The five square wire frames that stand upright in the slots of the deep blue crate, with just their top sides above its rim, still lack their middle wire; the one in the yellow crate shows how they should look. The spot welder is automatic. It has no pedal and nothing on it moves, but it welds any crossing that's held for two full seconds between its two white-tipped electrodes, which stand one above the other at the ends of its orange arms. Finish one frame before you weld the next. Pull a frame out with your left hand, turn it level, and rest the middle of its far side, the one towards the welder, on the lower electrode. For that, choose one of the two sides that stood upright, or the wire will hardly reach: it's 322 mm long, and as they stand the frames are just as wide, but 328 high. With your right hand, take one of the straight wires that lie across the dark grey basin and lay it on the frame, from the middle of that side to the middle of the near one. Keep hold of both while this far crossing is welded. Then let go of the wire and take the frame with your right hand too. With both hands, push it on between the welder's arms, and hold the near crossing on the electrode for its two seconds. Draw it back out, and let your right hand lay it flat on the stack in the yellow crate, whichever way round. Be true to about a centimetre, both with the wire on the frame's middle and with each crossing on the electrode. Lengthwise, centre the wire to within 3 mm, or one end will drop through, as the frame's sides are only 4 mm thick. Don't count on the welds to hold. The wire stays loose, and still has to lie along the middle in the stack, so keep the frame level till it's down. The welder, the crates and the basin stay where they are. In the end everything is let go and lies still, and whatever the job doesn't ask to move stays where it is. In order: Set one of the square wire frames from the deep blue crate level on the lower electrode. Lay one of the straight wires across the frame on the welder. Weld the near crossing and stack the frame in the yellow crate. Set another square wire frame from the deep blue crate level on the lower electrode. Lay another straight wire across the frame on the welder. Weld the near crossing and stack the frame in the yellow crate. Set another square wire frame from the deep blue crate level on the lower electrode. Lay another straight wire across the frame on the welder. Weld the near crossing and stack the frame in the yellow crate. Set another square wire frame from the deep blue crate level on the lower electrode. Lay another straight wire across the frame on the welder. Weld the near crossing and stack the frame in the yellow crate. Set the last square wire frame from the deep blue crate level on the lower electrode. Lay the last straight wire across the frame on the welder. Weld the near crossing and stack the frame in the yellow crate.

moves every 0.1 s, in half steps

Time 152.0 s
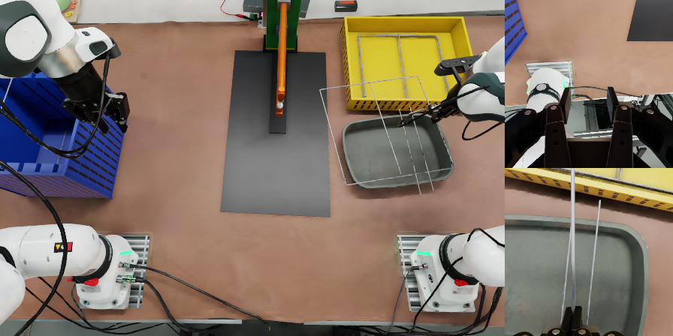C571 R629709367497600502599503517004e643584261 L411656333509596473600490499044e383589235

R616532671498502494496 L316448576507500548500
R610532672498504496496 L312460578511504542500
R600534674498506498496 L310474576517506536500
R592534676500506500496 L308484578521508534500
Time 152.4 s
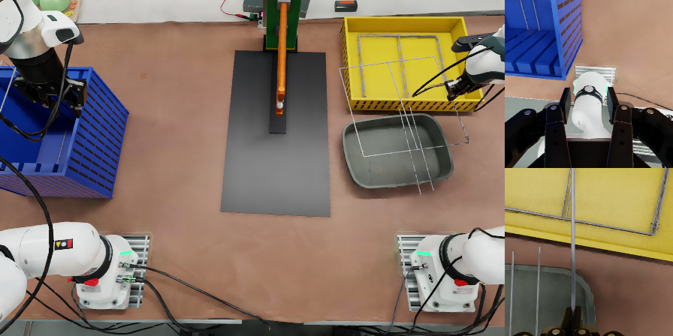C571 R649712390500600502599500513004e639586286 L380650343485596477599515498044e383588240

R586534676498508500496 L308492582525508533500
R582536674498508502496 L308500578525510531500
R576536676498508502496 L308506574525510531500
R572538678498510502496 L306506572525510531500
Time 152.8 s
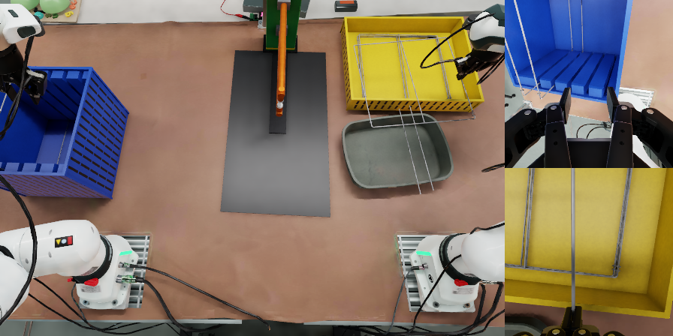C571 R663715412501600502600499507004e638595307 L353650352470595489595530497044e383588241

R566540677498510502496 L321522564523510529500
R560542679498510504496 L333538558521508526500
R550548669500510506496 L363566547516508520500
R543554659500508506496 L387588540512506514500
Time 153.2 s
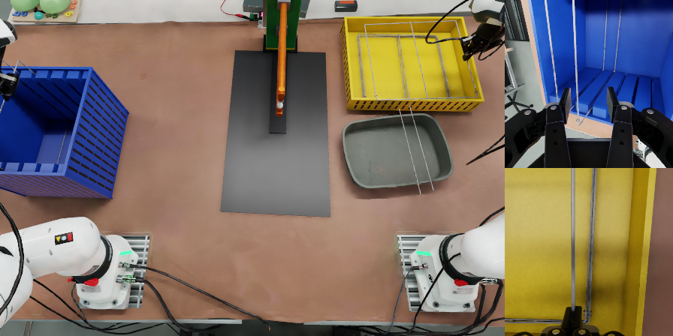C571 R674719433502600501600498500004e639609325 L329657358460592498592540497044e383587242

R529572629500506506496 L413600532508506510500
R518586604500506506496 L431600527504504508500
R502596574502504508496 L445582525504504506500
R493600552502504508496 L453566525504502506500
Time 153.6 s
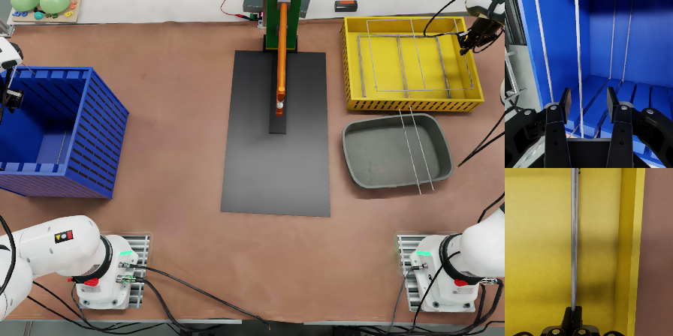C571 R679729445503600500600497499004e642623336 L321673359459591499591540496044e381586246

R485596536502504508496 L461544525506502506500
R483592530504504508496 L465530525506500508500
R483588528506504508496 L473512523506500508500
R483586528506504508496 L479502524508500506500
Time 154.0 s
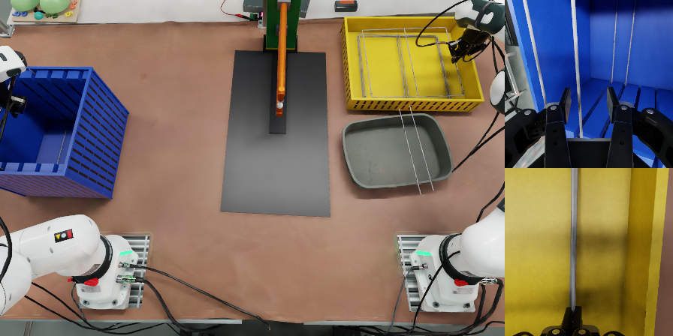C571 R679742446503600499600497499004e643630340 L318679359459591498591541495044e380585249

R485572526506504508496 L483496524508500506500
R485558526506504508496 L483492524508500506500
R485538526506504508496 L484494522506500506500
R485524526506504508496 L486494522506500506500
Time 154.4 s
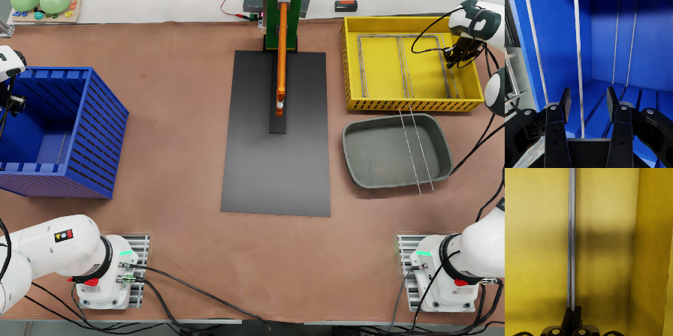C571 R679748446503600499600497499004e644634342 L317678360458591500591542495044e380585249

R485516526506504508496 L488496520506498504500
R483514524506504508496 L494498516
R484516522506504508496 L498500510
R484516520506504508496 L502498508
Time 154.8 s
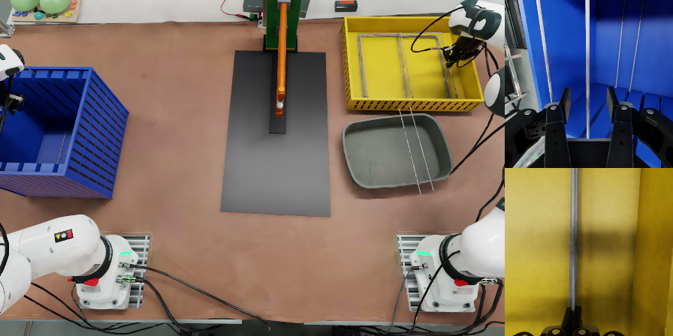C571 R679748447502600500600498499004e644634342 L316678361457590501590543497044e380585250

R488516518504504506496 L504498506
R494512514 L502496504
R498508508 L500494504
R500502504 L498496500
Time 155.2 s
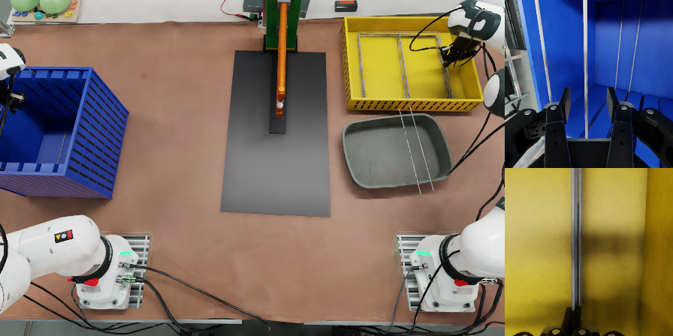C571 R677751449500600501600500497004e645636343 L316678362457590502590543497044e379585250

hold
R498496500
R498496498
R498498496
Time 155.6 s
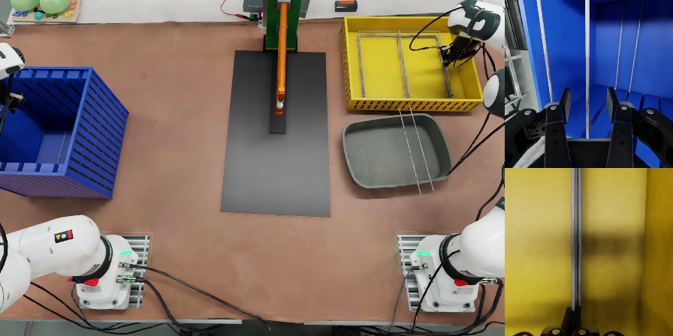C571 R677750450500600502600500497004e645637343 L316678362457590502590543497044e379585250

R498498496
R498498496
R498498496
R498498496
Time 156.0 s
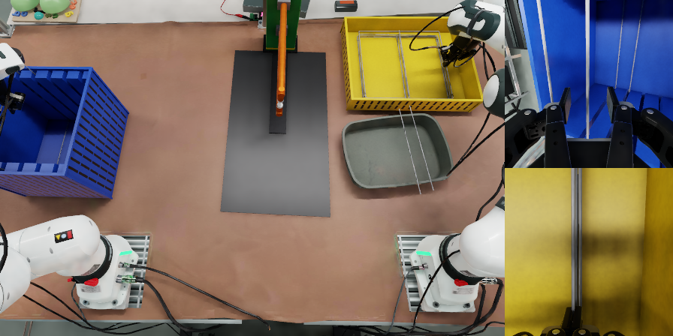C571 R677750449500600502600500497004e645637343 L316678362457590501590543497044e379585250

R498498496
R498498496
R498498496
R498498496
R498498496
R498498496
R498498496
R500498496500500500514 L502500500500502500460
R500498496500500500514 L502500500500502500460
R500498496500500500514 L502500500500502500460
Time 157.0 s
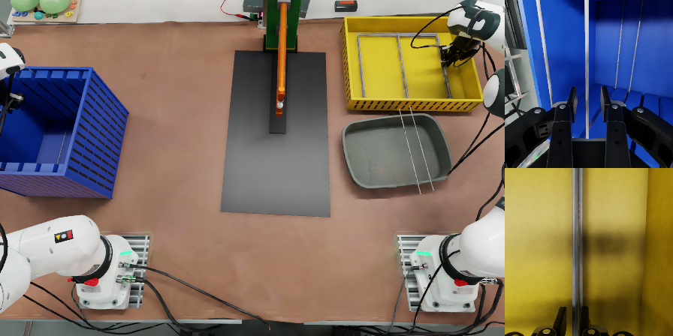C571 R677750449500600502600500497017e645637343 L316678362457590501590543497023e379585250

R500498496 L500500500500500500469
R500500496 L500500500500500500484
R500502494 L500500500500500500493
R500504496 L500500500500500500493
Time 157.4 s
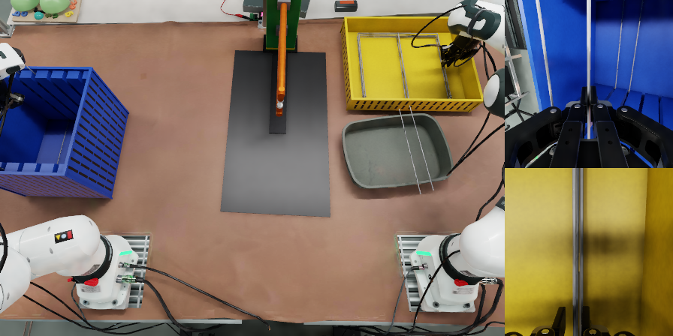C571 R677750449499600501600501497018e645636343 L316678362457590501590543497006e379585250

R500502496 L500500500500500500493
hold
hold
hold
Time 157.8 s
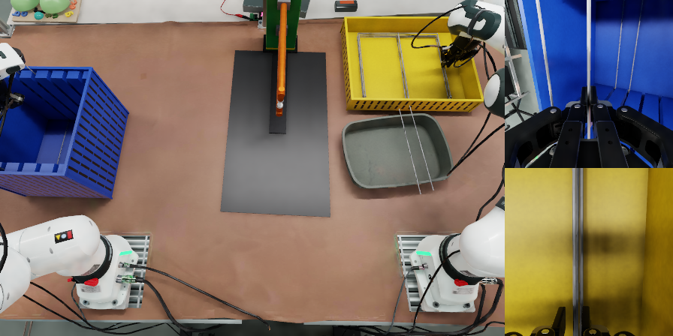C571 R677750449499600501600501497018e645636343 L316678362457590501590543497006e379585250

hold
L498500500
hold
R502492502 L496490498
R502484502 L496480496
R502456502 L496452496
R502432500 L496428496
R502400496 L500400496
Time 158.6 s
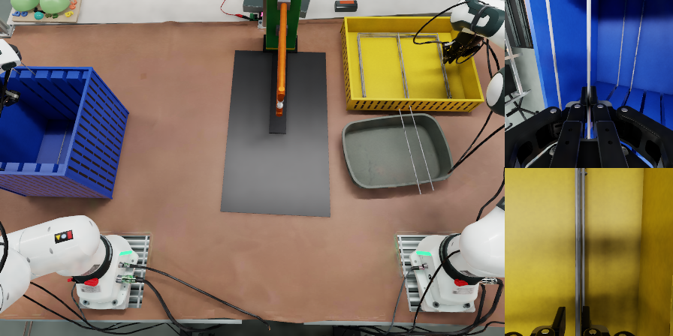C571 R677744450499600503600501497018e645633341 L315674362457590500590543496006e379585250

R502376492 L500378496
R504372488 L502362494
R506378484 L502356492
R499410466496498496512 L504352490
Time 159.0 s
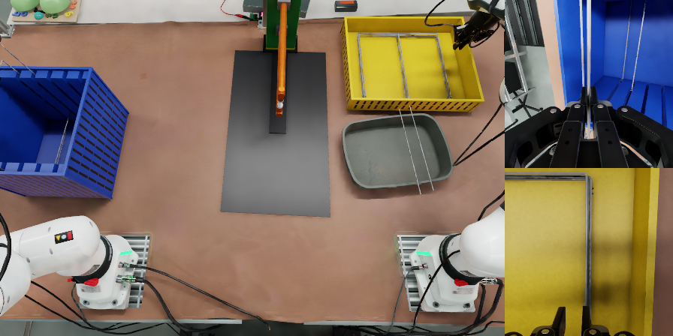C571 R675725450497600504600504497018e645625337 L315657362456590499590544496006e380585248

R491442452496498496512 L506350490
R472474419496496498512 L508342492
R456492395498494498500 L510338494
R435500369500492500500 L514336496
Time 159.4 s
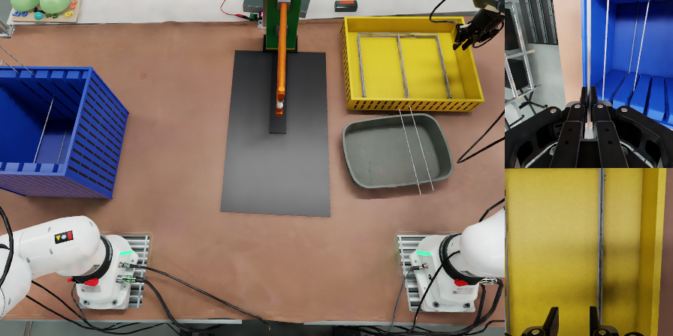C571 R670720442495600504600505497030e642614330 L314634361455589500589545497006e380586247

R417498346502490500500 L514336500
R404494330504488500500 L514340504
R396490324506486500500 L512344512
R390486324506488498500 L518358516500502492493
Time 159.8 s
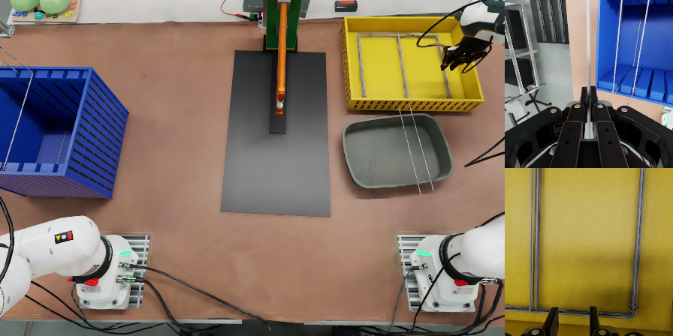C571 R655722421493600505600507501030e638600314 L315609358454589501589546498006e380585249

R388486328506490496500 L524372521500502490493
R386484335506492492500 L548408515500502482493
R385484343508494490500 L570438510503504476493
R391488358508496490500 L604478496505506468493
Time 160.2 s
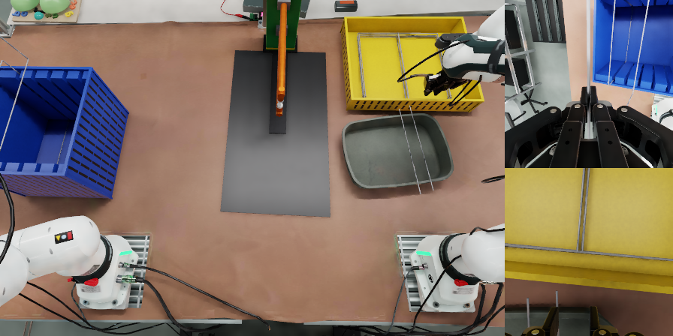C571 R636722396494600506600505505030e636589295 L321595358461592502592539497006e378584255

R397492370508496490500 L632506485507506462493
R422514390508498492500 L661528470509506454493
R444534411508498492500 L681540456513504450493
R473554437508500494500 L693544442515504450493
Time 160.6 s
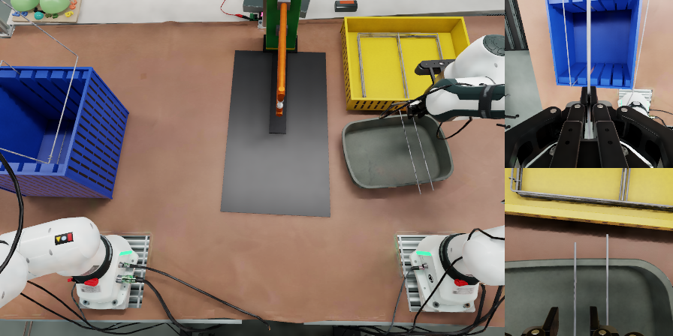C571 R622726377497600508600502506030e635585282 L344597356483598505598518494006e379585252

R493564458506500494500 L698552432515502450493
R502554480504500496500 L698562426513502448493
R506542498 L696572426513500448493
R504524514 L690586432511500448493
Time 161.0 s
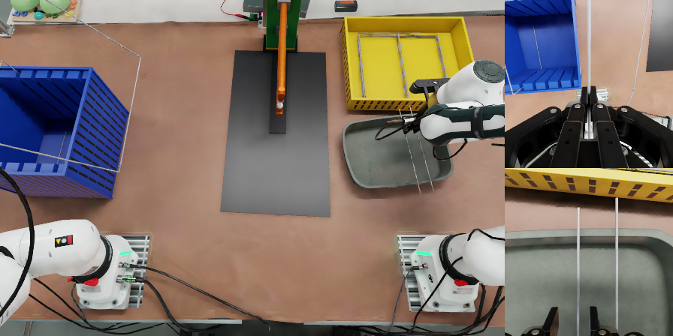C571 R622734369498600509600502506030e635585283 L373603347509599509599492490006e381588238

R501512524 L685598442511498448493
R501504528 L679616450509498450493
R501500528 L673628454507496450493
R501500528 L663642460503494452493
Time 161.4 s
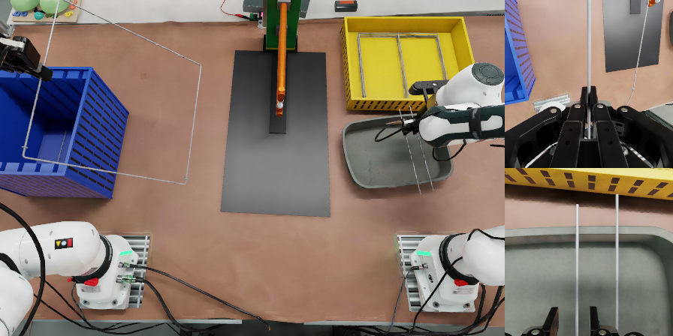C571 R622735369498600509600502506030e635586284 L396615342530595510595472487006e382594226

R501500528 L653650461501494452493
R501500526 L641660467499492456493
R502502522 L631666473497492458493
R502502516 L621670477495492460493
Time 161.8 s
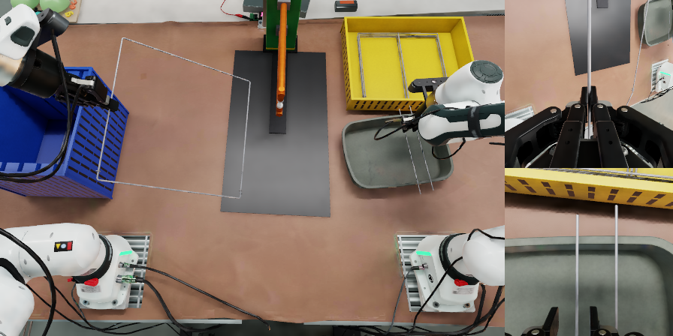C571 R622734372499599510600501506030e634586285 L422639338551586505586450487006e381600216

R502502508 L614670480495492460493
L610670482495494460493
L606668484495494462493
R502498496 L604666486495494462493
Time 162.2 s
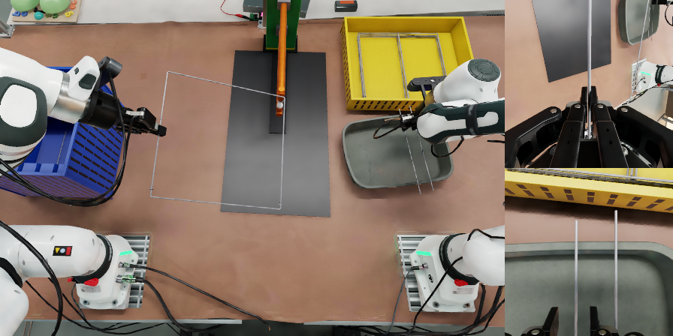C571 R622735373499600510600500506030e634586287 L440664335566575502574434489006e378600216

R502496496 L604668490493494464493
R502496496 L604670496489496464493
R502496496 L604674498487498466493
R502496496 L600670504485498470493
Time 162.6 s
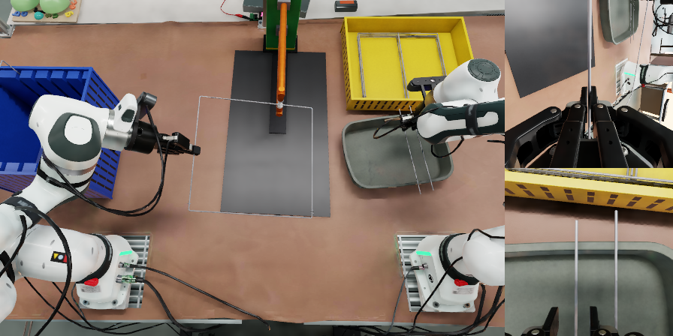C571 R622735373499600510600500506030e634586287 L456686331580560499560420490006e376593229

R502496496 L596668508483498474493
R500496496 L582648512484496478493
R500496496 L572626518486496482493
R500496496 L554592521490494488493
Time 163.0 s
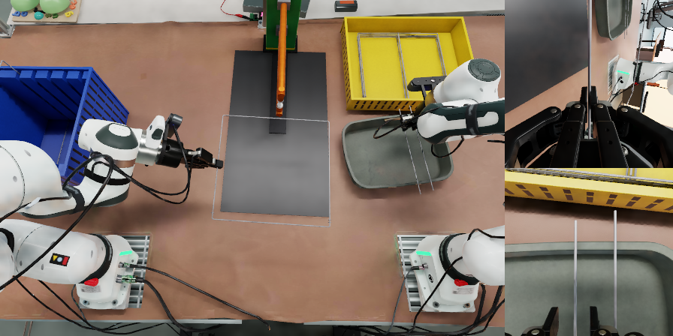C571 R622735373499600510600500506030e634586287 L468706330587549494549413494006e382584259

R500496496 L538566521492494492493
R500496496 L522538518496492496493
R500496496 L508518516500492500493
R500498496 L498508514502492500493
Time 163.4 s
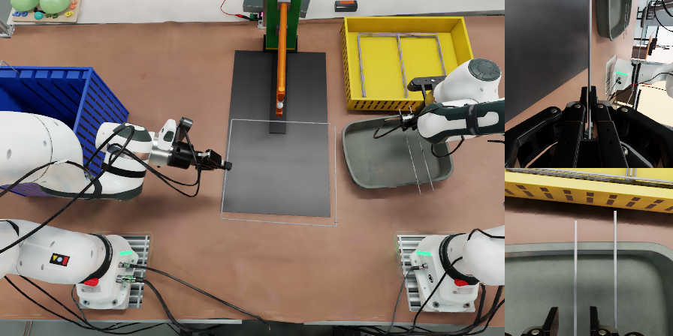C571 R622735373499599510600500506030e634586286 L473713331588546492546411497006e385584274

R500498496 L494504510502492502493
R500500496 L492504508502492502493
R500500496 L492504508500492502493
L492504504500494502493
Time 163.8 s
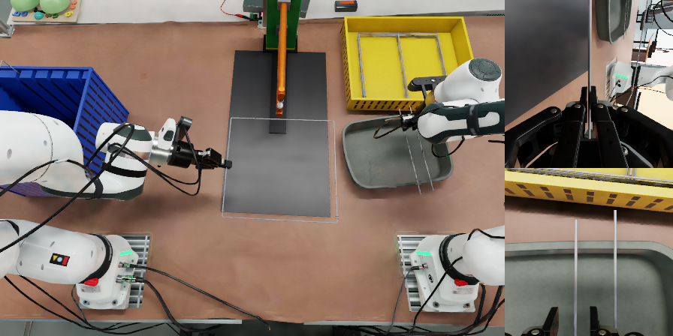C571 R622735373499600510600500506030e634586286 L473713332588546494546411497006e385584274

L492504500
L494502498
L494502496
L496500494
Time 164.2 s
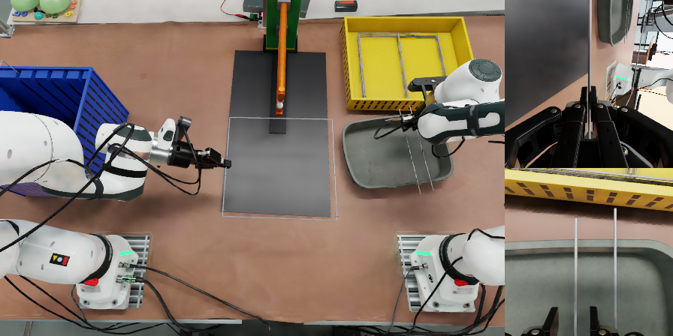C571 R622735372499600510600500506030e634586286 L473713333588547495547412498006e385584274

L496500496
L498498496
L498496498
L500496500
L500494500
L500494500
R500508500 L500496506
R500518500 L500496510
R500532502 L499498524
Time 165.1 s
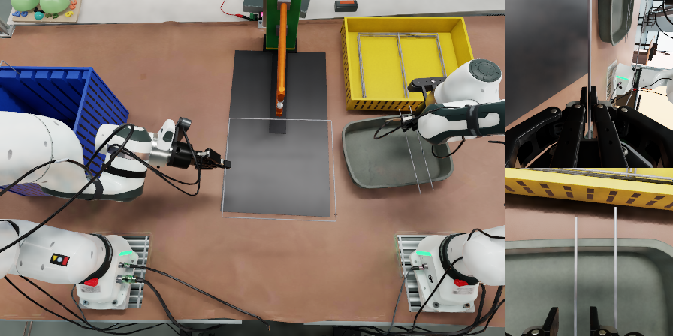C571 R622735372499600510600500506030e634586286 L472714332588547495547412498006e385584274

R500548504 L499498540
R500554506 L499500554
R498556508 L499504566500502502493
R498546510 L499512568
